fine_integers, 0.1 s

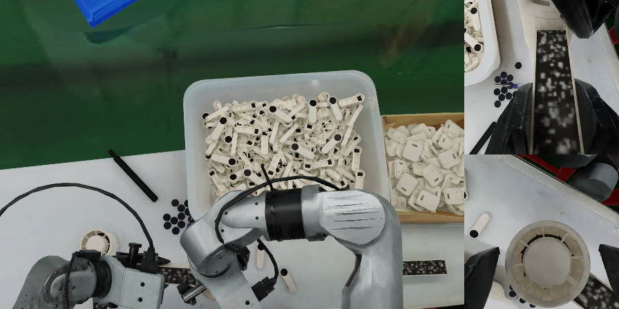R 144 14 132, -28 0 -96, -45 88 14, 80. L 166 94 140, 0 -66 -75, -95 24 -21, 27. Camera 149 -11 867, 26 -2 -97, -10 -100 0
14401,1408,13156,6854,-27773,-1054,8021,16602,9408,14012,15250,-21206,7981,2681

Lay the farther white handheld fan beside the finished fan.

14312,1139,13717,6844,-27776,-926,8120,16597,9399,14026,15232,-21216,7989,1214
